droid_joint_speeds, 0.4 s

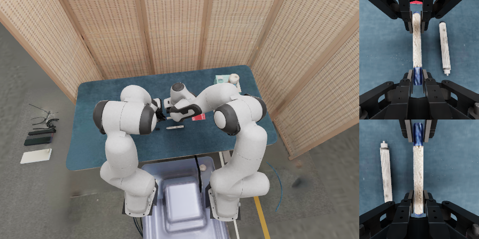R joints -1 29 31 -123 -25 145 -96, 480 46 52, -1 0 -100, 98 17 -1, 14. L joints -19 14 14 -142 -67 145 89, 462 147 55, 8 -49 -87, -98 -17 0, 13. Camera -167 9 1231, 47 2 -88, 4 -100 0

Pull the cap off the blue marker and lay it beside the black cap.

[0.01, 0.02, -0.02, 0.00, -0.02, 0.01, 0.01, 1.00, 0.11, 0.00, 0.06, -0.03, 0.06, -0.05, 0.11, 0.99]
